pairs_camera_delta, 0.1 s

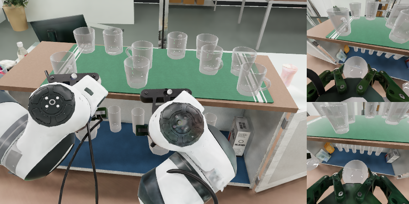R 20 83 723, -7 13 99, 100 -3 7, 80. L -204 43 733, -11 12 99, 99 -7 12, 79. Camera 903, 2 -79 -61

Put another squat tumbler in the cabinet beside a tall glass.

R: position x=-1 y=+16 z=+29 rotation rx=+2.1 ry=+2.5 rz=+1.8 grip=-40 | L: position x=+4 y=+31 z=+30 rotation rx=+0.4 ry=+0.0 rz=+0.4 grip=-40
